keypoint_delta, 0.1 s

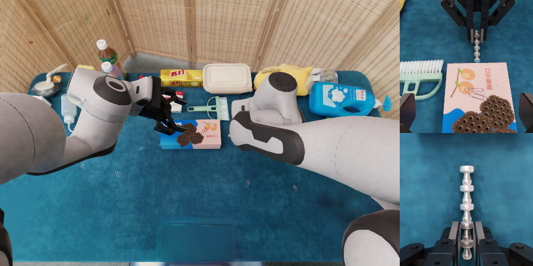R 164 803 326, -10 99 -1, 0 1 100, 11. L -52 683 341, 78 63 3, 2 2 -100, 85. Camera 834, 0 92 38, 100 0 0

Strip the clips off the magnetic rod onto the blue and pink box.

R500503498506500513505500491 L495497492496501490498506499
